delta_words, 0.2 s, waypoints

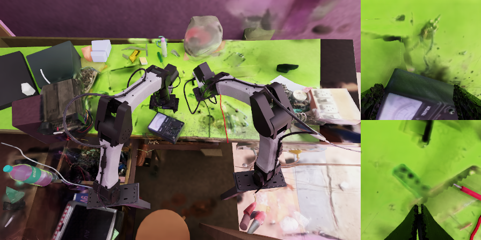R 87 781 545, -14 90 42, 93 -3 37, 7. L -86 777 456, 2 100 -2, 99 -2 -10, 84. Camera 839, -2 89 46, 100 2 0

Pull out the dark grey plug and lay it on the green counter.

R right 2 away 1 tipaway 0 close 7 L tipaway 0 open 1
